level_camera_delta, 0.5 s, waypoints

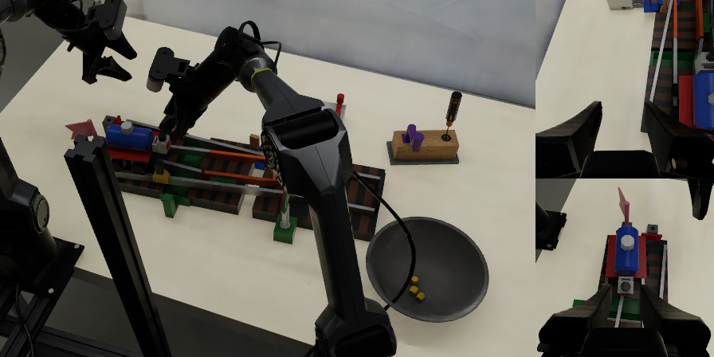R -179 791 775, -61 78 10, 17 0 99, 30. L -273 781 911, 58 80 12, -8 20 -98, 47. Camera 960, 0 78 63, 100 0 0

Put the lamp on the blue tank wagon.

R505493500500500499499 L500500500500500500500
